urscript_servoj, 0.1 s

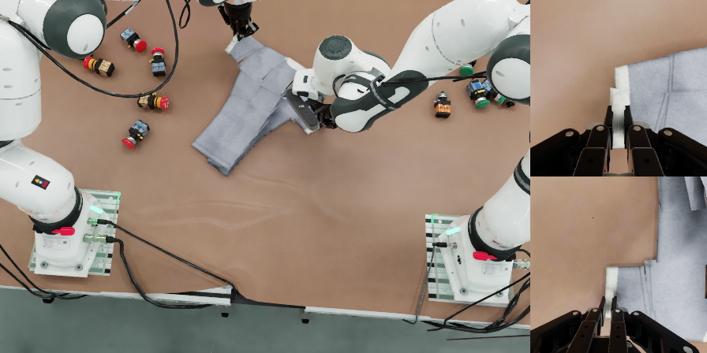R joints 28 24 22 -132 -22 152 -59, 320 -125 20, -1 -3 -100, 80 60 -3, 11. L joints -21 36 -17 -97 14 130 -8, 548 129 95, 1 4 -100, -61 -79 -4, 12. Camera -303 15 1217, 35 1 -94, 6 -100 1
servoj([0.4888, 0.4140, 0.3776, -2.3021, -0.3905, 2.6496, -1.0303]) # right
rq_move(223) # right
servoj([-0.3644, 0.6266, -0.2947, -1.6850, 0.2481, 2.2762, -0.1388]) # left
rq_move(221) # left

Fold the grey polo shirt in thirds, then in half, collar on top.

servoj([0.4324, 0.3217, 0.4022, -2.4360, -0.3632, 2.7262, -1.0703]) # right
rq_move(255) # right
servoj([-0.3429, 0.7103, -0.3005, -1.6432, 0.2352, 2.3238, -0.0969]) # left
rq_move(255) # left
